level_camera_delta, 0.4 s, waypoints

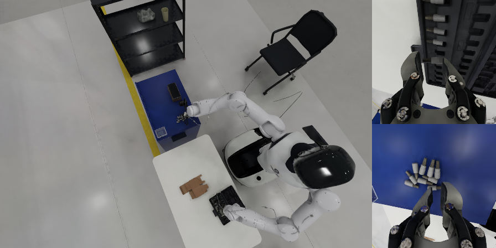R -4 1328 498, -30 94 15, 89 23 39, 13. L 275 1462 -261, -22 97 -7, 84 23 49, 31. Camera 1531, 0 95 30, 100 0 0

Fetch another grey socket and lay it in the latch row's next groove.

R492502510502503499499 L502506488498500499490
